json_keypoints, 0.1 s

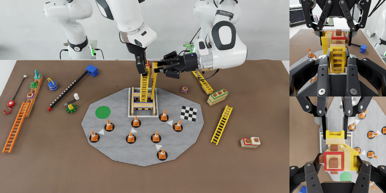R 457 -9 267, 1 25 -97, 100 -1 0, 67. L 454 42 271, -1 -97 -22, -100 1 1, 31. Camera 1055 -45 890, -59 4 -81, 3 100 3
{"right": {"points": [456.6, -39.1, 383.4, 413.8, -8.8, 267.0, 501.1, -10.1, 267.3]}, "left": {"points": [455.0, 158.8, 297.5, 427.8, 42.1, 270.7, 479.2, 41.6, 270.3]}}

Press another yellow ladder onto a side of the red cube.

{"right": {"points": [456.6, -39.0, 383.4, 433.3, -9.0, 267.1, 481.6, -9.6, 267.3]}, "left": {"points": [452.8, 159.7, 298.7, 441.2, 42.9, 271.7, 461.7, 42.7, 271.5]}}
